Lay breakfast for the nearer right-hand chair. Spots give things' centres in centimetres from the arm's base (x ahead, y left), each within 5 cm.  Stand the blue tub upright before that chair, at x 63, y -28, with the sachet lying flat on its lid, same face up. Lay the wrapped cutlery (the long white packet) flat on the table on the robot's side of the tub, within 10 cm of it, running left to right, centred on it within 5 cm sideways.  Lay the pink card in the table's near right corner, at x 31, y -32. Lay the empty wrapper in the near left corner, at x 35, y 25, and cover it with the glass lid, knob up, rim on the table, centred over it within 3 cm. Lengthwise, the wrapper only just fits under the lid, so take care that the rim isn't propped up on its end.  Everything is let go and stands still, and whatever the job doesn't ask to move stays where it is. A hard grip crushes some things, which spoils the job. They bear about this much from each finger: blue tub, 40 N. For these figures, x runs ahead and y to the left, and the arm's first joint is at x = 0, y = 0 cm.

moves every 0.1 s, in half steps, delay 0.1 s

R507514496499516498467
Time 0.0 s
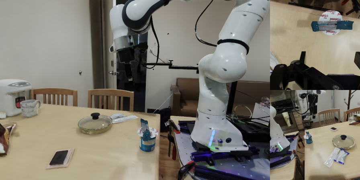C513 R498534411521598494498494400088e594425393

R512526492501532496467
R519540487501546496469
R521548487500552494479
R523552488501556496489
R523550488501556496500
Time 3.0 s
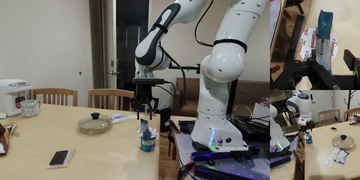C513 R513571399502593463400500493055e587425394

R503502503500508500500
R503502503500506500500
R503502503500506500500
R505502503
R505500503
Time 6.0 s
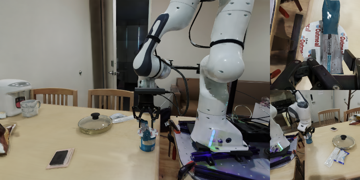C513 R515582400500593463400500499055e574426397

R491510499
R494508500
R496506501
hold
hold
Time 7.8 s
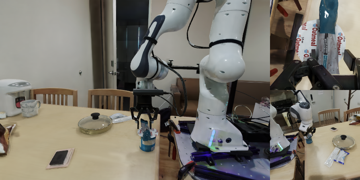C513 R513583400501593463400500496055e571426397

R504500499
hold
hold
hold
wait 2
R500500500500502500460
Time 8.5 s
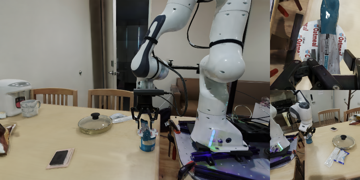C513 R514583400501593463400500496055e572426397

R500502500500502500460
R500502500500502500460
R500500500500502500460
R496504501500500500467
R496504501500500500471
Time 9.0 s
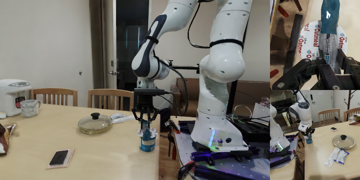C513 R514583400500593462400499497029e573426397

R496504501500500500471
R496504501500500500471
R496504501
R498504501
R498504501
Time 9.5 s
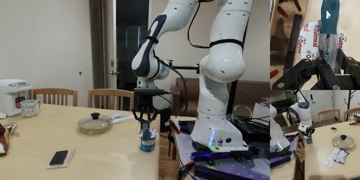C513 R514583400500593462400499498029e573426397

R498504501
R496504501
R496504501
R498502501
R493480492
R488458483
R475454458
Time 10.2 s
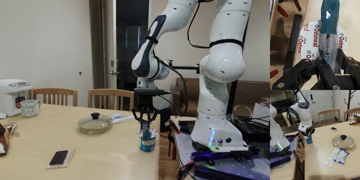C513 R513583400500593463400499497029e573426397

R468454430
R470460417
R469470407
R466480404
R466486410
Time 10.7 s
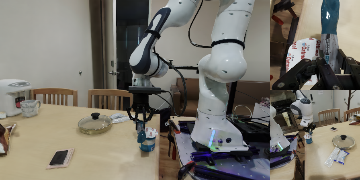C513 R506578387500593463400498496029e574426394

R462498413
R461510416
R461518422501504496490
R462532424503504495490
R460542425501504496490
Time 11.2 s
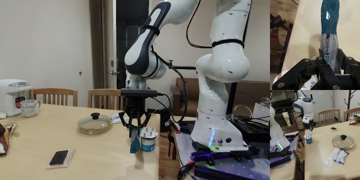C513 R500579372500593462400498495029e569427391

R463546428501504496490
R464558432501504496490
R464566436
R466568442
R470568455
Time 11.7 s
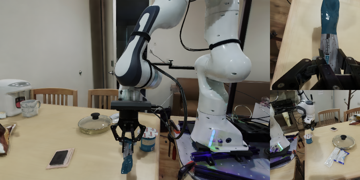C513 R494588359501593462400499497029e555431387

R477564468
R480554479
R484544484
R485534486
R487526487
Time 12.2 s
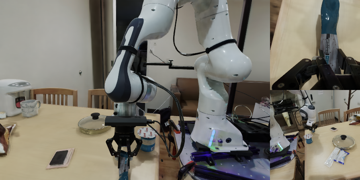C513 R492598355502593463400501497029e542438385

R490516491
R492514494
R492512496
R493514498
R496514499
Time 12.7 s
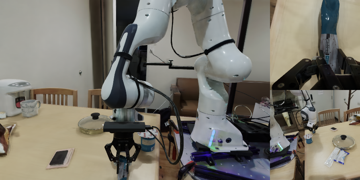C513 R491602354502593463400501497029e538440384

R496510499
R496504499
R494498500
R496498499
R496498499
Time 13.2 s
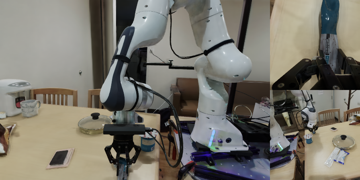C513 R491604354501593463400500497029e536442384

R496498501
hold
hold
hold
hold
hold
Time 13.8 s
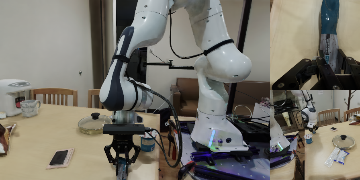C513 R490603354501593462400500497029e536442384

hold
hold
R501498497500500500520
R502498499500500500520
R500498500500500500520
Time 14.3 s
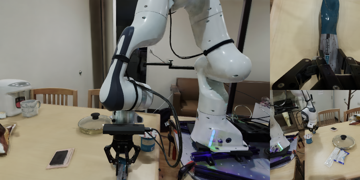C513 R490603354501593462400500497036e536442384

R500498500500500500513
hold
hold
hold
R498462501
R498426501
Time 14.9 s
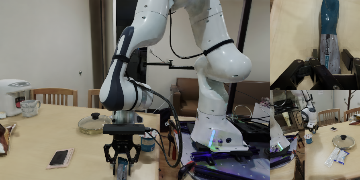C513 R490603354501593462400500497049e538441385

R475406508504500499500
R461398515508498497500
R450422521509498497500
R446450522511498496500
R440480522513498496539
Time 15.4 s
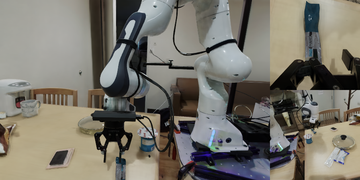C513 R479590357499594467400497494049e544437385

R433502520513496494539
R422514520515496493536
R416522520515496493527
R418526519515496493518
R416528520515496493510
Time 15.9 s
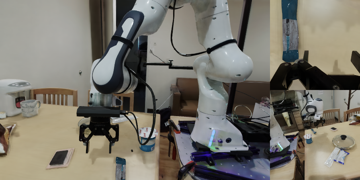C513 R465589362499597475400497491087e540439385

R412530521516496492500
R417528522515496493500
R413528523517496494500
R411528524517496494500
R415526522517496494500
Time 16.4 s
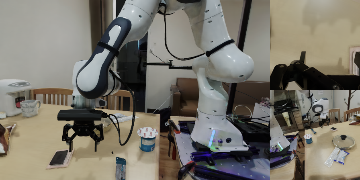C513 R449592366499599483401497487088e532446382

R413526523517496494500
R415528524520496496500
R422528524520498496500
R441524518515498495500
R454528513515498493500
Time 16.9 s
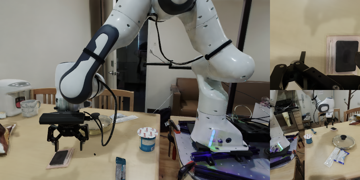C513 R434595370498600491401497484088e524454380

R464530512513498494500
R468530513513500496500
R474528511513500496500
R480524509513500494500
R484520508511500494500
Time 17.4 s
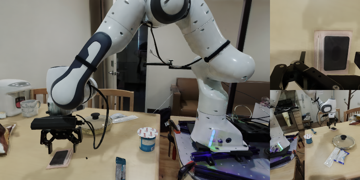C513 R428599372498600494402497483088e520460378

R486518509511500494500
R486518509511500494500
R489518510511500494500
R492514507511500494500
R497512505509500495500
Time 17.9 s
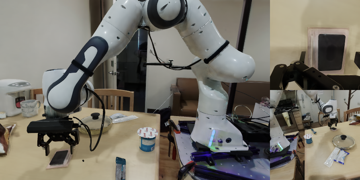C513 R424601373498600496402497482088e518463378

R501508504509500495500
R504506505509500495500
R506504504509500495500
R506504504508502493500
R505504503507502496500
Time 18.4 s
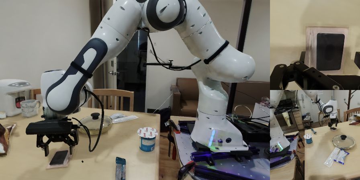C513 R424602373499600498402499482088e517464377

R503504501
hold
hold
hold
hold
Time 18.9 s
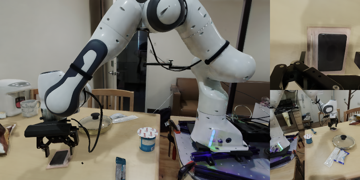C513 R424602373500600501402500482088e517465375

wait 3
R503502501
R503506503
R503512503
R503518503
R501516502
R499518503
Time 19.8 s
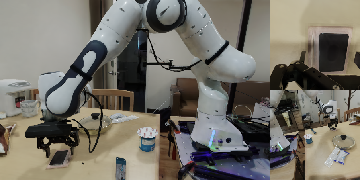C513 R425604374501600501402501483088e517465375

R496518501
R494518500
R492518501
R491516499
R491514499
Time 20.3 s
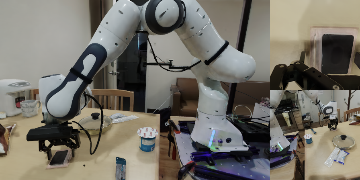C513 R426606374502600501402502482088e516467375

R491510499
R489506499
R489504497
R489504497
R491504499
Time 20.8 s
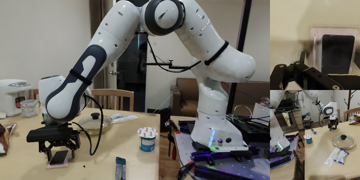C513 R425607374501600501402502482088e516467375

R495506497
R497504497
R501502496
R501500496
R501498496
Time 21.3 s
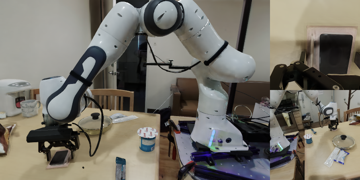C513 R425608374500600501401500483088e515468375

hold
hold
hold
hold
R501498502499498498460
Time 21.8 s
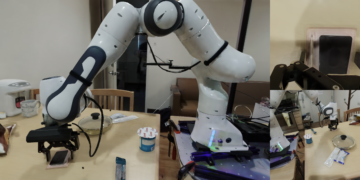C513 R425608374500600500402500483088e515468376

R501498502499500498460
R503498501499500498460
R507506502499500498460
R506506500499500498460
R506506500499500498460
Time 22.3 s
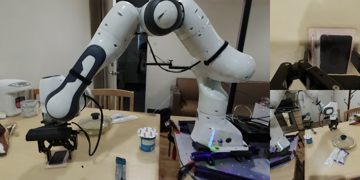C513 R424607374500600500402499482078e516467376

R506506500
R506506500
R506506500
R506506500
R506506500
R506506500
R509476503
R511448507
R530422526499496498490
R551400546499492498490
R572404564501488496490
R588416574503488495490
